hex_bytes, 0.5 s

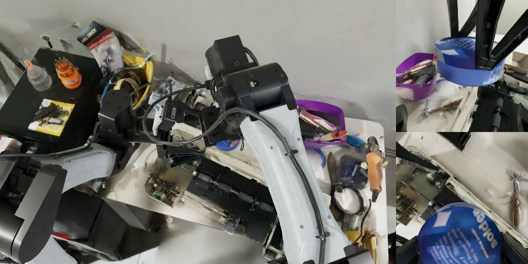R 58 564 296, -5 96 27, 97 -1 24, 66. L 6 613 307, 100 3 -9, -9 -8 -99, 91. Camera 816, 0 89 46, 100 0 0

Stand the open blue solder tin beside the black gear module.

80580080480080E804BE38147ED8C876D8107FB10E
